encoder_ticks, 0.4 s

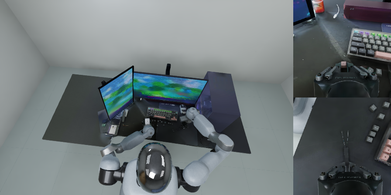R joints -1 44 -58 72 -4 -4 -69, 499 -298 12, -4 11 -99, 95 32 0, 10. L joints 44 -72 25 -88 -72 20 -69, 566 58 11, 70 11 -71, 15 -99 0, 16. Camera -105 38 1426, 55 2 -83, 8 -100 3
2033,2547,1392,2867,2003,1999,1258,10,2544,1229,2328,1043,1234,2272,1264,16

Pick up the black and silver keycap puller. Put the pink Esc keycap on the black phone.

2052,2531,1399,2896,2009,1987,1234,0,2538,1232,2315,1009,1219,2293,1237,9
